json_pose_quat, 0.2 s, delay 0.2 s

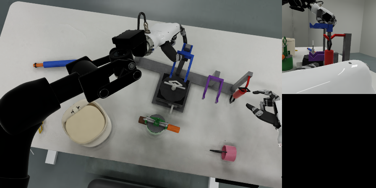R 445 -335 117, 35 93 14, 93 -36 4, 38, tips -42 125 185, -41 181 195, -48 131 147, -67 136 137, -87 143 130. L 530 -94 219, -8 -74 -67, 100 -7 -4, 36, tips 17 106 196, 16 175 199, 28 130 154, 49 134 149, 71 139 144. Camera 182 -23 967, 25 4 -97, 16 -99 0
{"right": {"position": [0.445, -0.335, 0.117], "rotation": [0.418, -0.531, -0.382, -0.630], "gripper": 0.038, "thumb": [-0.042, 0.125, 0.185], "index": [-0.041, 0.181, 0.195], "middle": [-0.048, 0.131, 0.147], "ring": [-0.067, 0.136, 0.137], "little": [-0.087, 0.143, 0.130]}, "left": {"position": [0.530, -0.094, 0.219], "rotation": [0.262, 0.664, 0.628, -0.309], "gripper": 0.036, "thumb": [0.017, 0.106, 0.196], "index": [0.016, 0.175, 0.199], "middle": [0.028, 0.130, 0.154], "ring": [0.049, 0.134, 0.149], "little": [0.071, 0.139, 0.144]}}

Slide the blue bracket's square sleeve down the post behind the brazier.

{"right": {"gripper": 0.045, "thumb": [-0.042, 0.126, 0.185]}, "left": {"position": [0.530, -0.094, 0.204], "rotation": [0.261, 0.665, 0.628, -0.309], "gripper": 0.018}}
